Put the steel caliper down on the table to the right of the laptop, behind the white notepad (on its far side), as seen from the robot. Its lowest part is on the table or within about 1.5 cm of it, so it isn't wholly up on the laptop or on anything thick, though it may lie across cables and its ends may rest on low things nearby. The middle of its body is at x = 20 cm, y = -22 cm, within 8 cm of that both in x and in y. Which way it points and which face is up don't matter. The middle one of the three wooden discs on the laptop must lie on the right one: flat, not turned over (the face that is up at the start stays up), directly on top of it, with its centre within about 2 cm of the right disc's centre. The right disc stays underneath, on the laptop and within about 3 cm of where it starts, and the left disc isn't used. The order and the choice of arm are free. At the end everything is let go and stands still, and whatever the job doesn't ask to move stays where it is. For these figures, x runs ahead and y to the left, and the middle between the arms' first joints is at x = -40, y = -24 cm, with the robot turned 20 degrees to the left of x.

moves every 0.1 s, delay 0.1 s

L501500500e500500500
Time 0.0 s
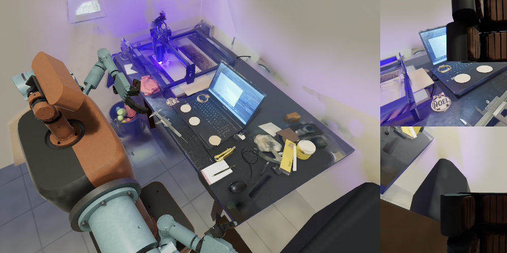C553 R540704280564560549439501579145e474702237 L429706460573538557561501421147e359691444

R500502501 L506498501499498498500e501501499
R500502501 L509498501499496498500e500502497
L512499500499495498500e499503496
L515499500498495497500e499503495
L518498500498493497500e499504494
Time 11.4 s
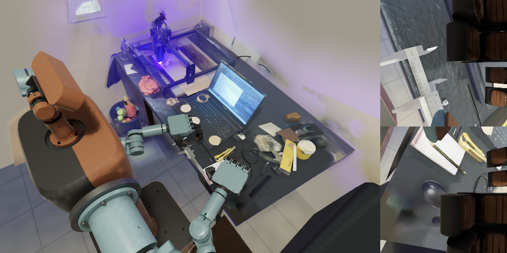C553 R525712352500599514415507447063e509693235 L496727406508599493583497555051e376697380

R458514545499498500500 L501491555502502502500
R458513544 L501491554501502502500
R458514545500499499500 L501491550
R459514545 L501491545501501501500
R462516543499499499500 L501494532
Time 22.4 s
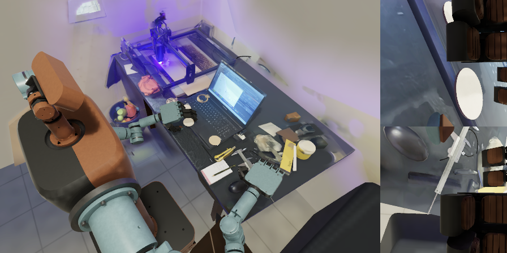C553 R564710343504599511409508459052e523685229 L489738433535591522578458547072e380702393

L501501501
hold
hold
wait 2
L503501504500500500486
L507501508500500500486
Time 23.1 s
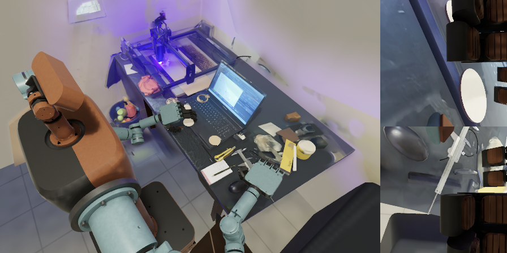C553 R564710343504599511409508459052e523685229 L490738434535591522578459547058e384701394

L509500508
L510499507
L506499504
L502499501
Le505499498
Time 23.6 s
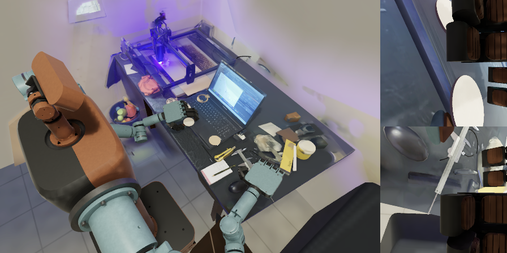C553 R564710343504599511409508459052e523685229 L493738436535591522578458547056e387700397

hold
hold
hold
hold
hold
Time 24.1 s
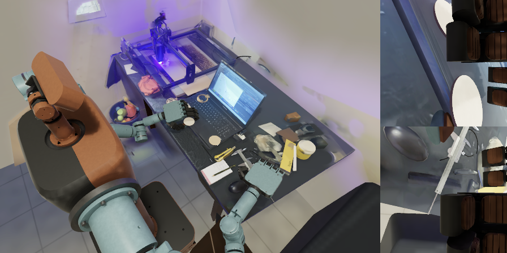C553 R564710343504599511409508459052e523685229 L493737437536591522577458547056e388700397

hold
L500500500500500500487
L500500500500500500487
hold
hold
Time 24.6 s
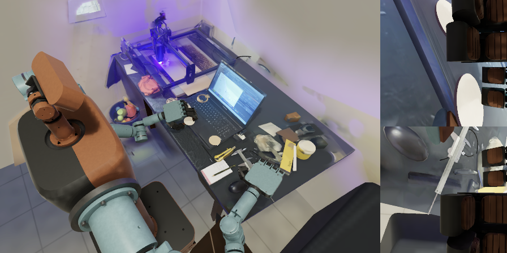C553 R564710343504599511409508459052e523685229 L493737437535591522578458547043e388700397

hold
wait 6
L501496501500500500483
L502493501500500500483
L501496501
hold
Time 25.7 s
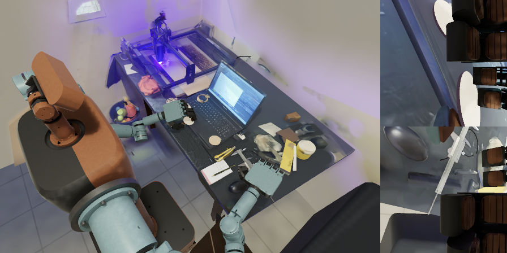C553 R564710343504599511409508459052e523685229 L493737436535591521578459547029e387700396

hold
hold
L501496501500500500473
L502493501500500500473
L501491501501500499492
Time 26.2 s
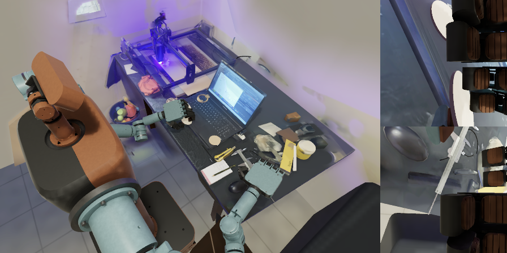C553 R564710343504599511409508459052e523685229 L494734437536591522578458547003e386700395

L501490501
L501484501
L500477500
L499486499
L500497500
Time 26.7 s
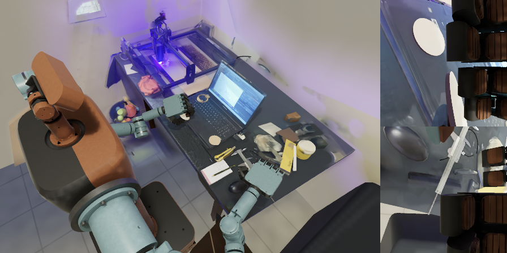C553 R564710343504599511409508459052e523685229 L494726438537590523577457547003e385701393

L500500500
hold
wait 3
L507500494500500503500
L515500488499501506500
L526498479499503510500
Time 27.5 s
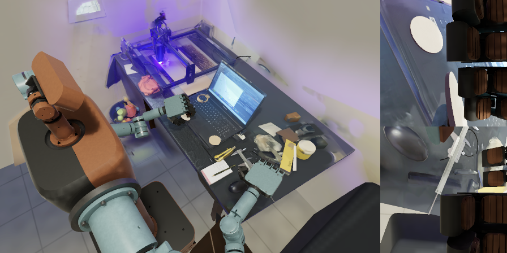C553 R564710343504599511409508459052e523685229 L497727435532592522580462547003e387699392

L535498473499503513500
L541496467499504514500
L544497465499504515500
L544496466500504515500
L545496465499504515500
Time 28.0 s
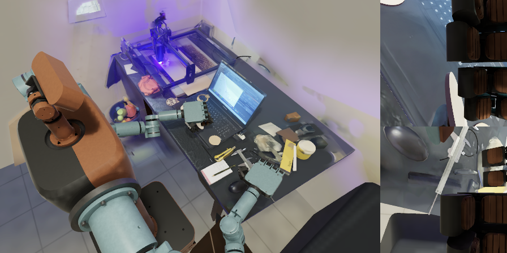C553 R564710343504599511409508459052e523685229 L518728418505598518590487542003e401691391

L543497467499504514500
L541500468499504514500
L528508478499503509500
L514515488498501503500
L506516493
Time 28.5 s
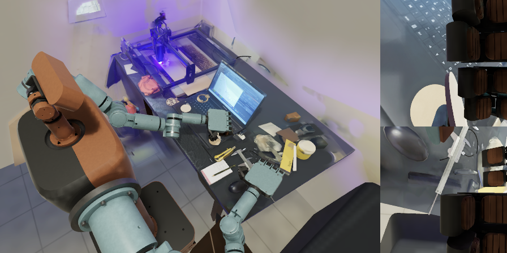C553 R564710343504599511409508459052e523685229 L535734406485597520593506536003e424670393

L503509493496499500500
L501503498
L501502499
hold
hold
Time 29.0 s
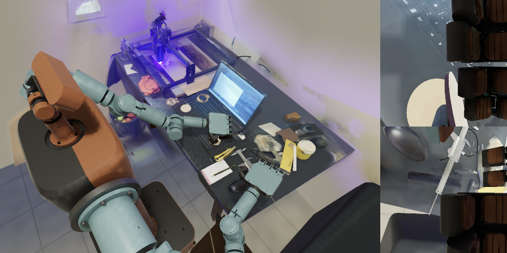C553 R564710343504599511409508459052e523685229 L535735405486597517592507537003e430661397

Le497503497
Le497503496
hold
hold
hold
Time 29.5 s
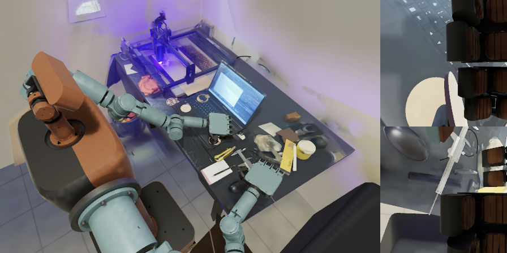C553 R564710343504599511409508459052e523685229 L536735405486598517592507538003e430661397

hold
hold
hold
hold
hold
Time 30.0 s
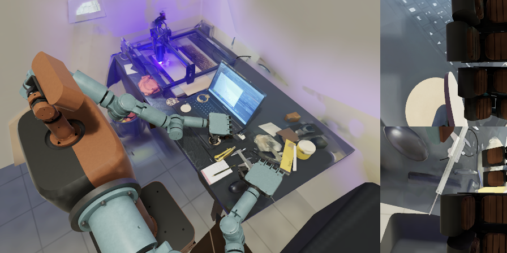C553 R564710343504599511409508459052e523685229 L536735405486597517593507537002e430661397

L500500500500500500514
L500499500500500500509
hold
hold
hold
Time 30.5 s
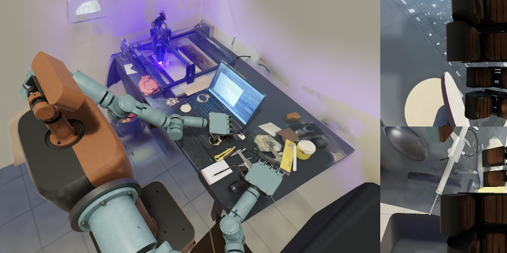C553 R564710343504599511409508459052e523685229 L536734405486598517593506537010e430661396

hold
hold
hold
hold
hold
hold
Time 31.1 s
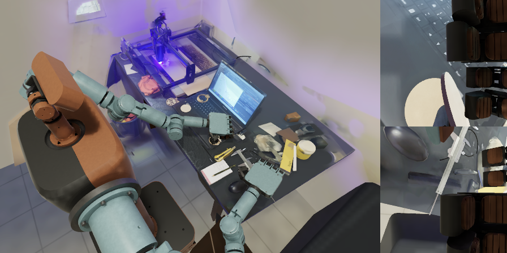C553 R564710343504599511409508459052e523685229 L536734405486598517593506537010e430662395

L497500499500503500510
L495500499500505500510
L496501501504504500500
L499502501
hold
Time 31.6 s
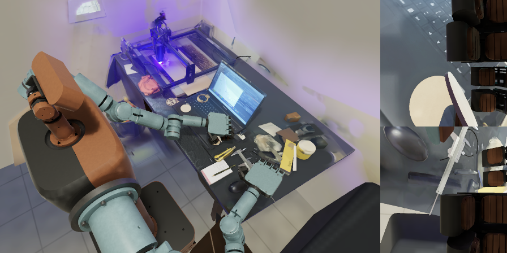C553 R564710343504599511409508459052e523685229 L534735404487597518594506532017e427666392

hold
hold
hold
hold
hold
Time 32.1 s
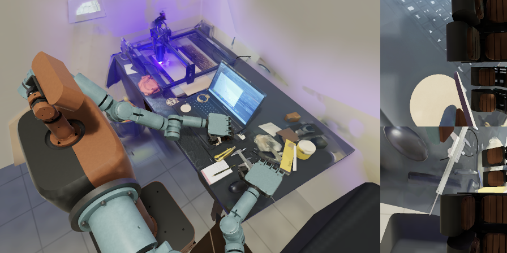C553 R564710343504599511409508459052e523685229 L535735404487598518594507533017e427666392

L499499500500500500540
L499497500500500500540
L498498500500501500520
L498498499500501500505
L494499498501502500500
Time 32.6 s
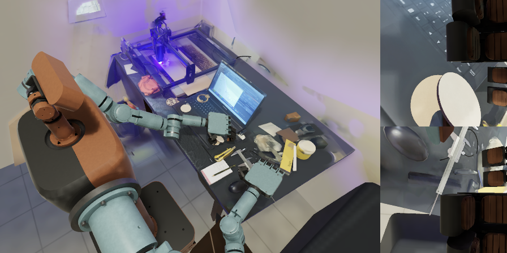C553 R564710343504599511409508459052e523685229 L534734404487598518594506532057e424670391

L490499497500503500500
L485500497501504500500e474532500
L483499497501504500500e471533505
L480493496503505500500
L479484495501504500500
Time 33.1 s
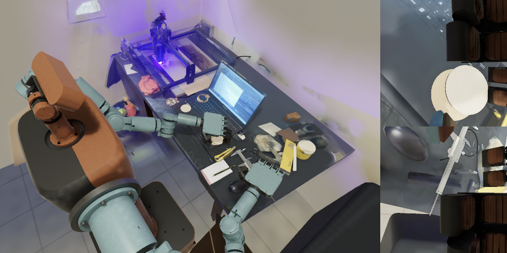C553 R564710343504599511409508459052e523685229 L526732402488598517596508526057e414682391

L485477498502503500500
L491473498503503500500
L495476499e493506508
L496482499e495504507
L498491498
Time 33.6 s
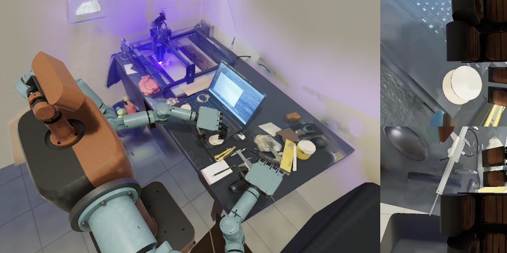C553 R564710343504599511409508459052e523685229 L521721401488597519597508523058e407689394

L499497498
L499498497
L500499497
L500499497
L499499497
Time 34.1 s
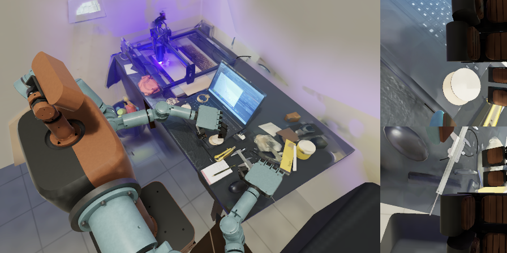C553 R564710343504599511409508459052e523685229 L521720401488597520597507522058e406689394

L500499498
hold
hold
hold
hold
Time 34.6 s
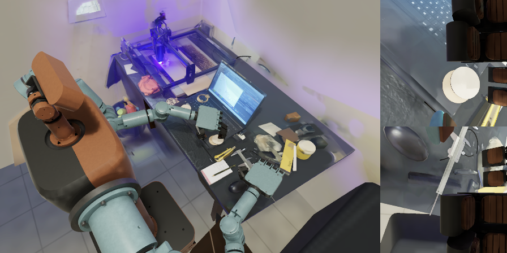C553 R564710343504599511409508459052e523685229 L521720401489597519597507522058e406689394

hold
hold
hold
hold
hold
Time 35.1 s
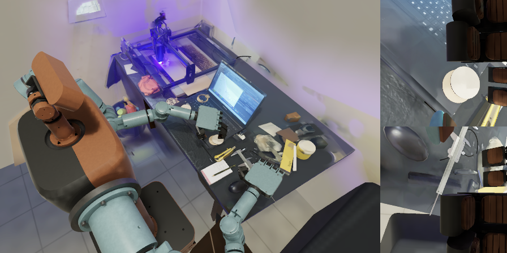C553 R564710343504599511409508459052e523685229 L521720401489597519597507522058e406689394

hold
hold
hold
hold
hold
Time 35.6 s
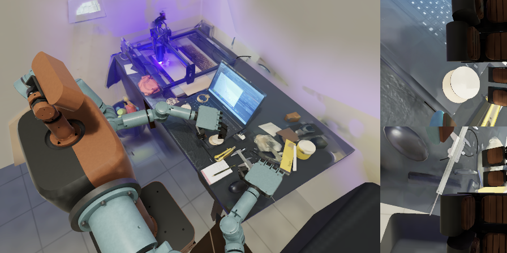C553 R564710343504599511409508459052e523685229 L521720401489597519597507522058e406689394

done
